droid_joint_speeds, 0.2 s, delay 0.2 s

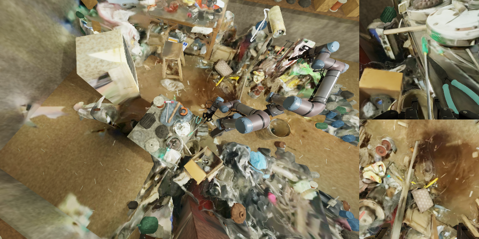R joints 46 -126 110 -94 -71 -41, 371 -361 427, 47 0 -88, -1 100 -1, 88. L joints 88 -107 156 -105 -52 58, 106 597 51, -43 62 -65, 89 40 -21, 23. Camera -179 987 1449, 27 -9 -96, -30 -95 0

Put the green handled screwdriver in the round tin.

[0.00, 0.00, 0.00, 0.00, 0.00, 0.00, 0.00, 0.01, 0.18, 0.05, -0.24, 0.01, 0.01, 0.73]
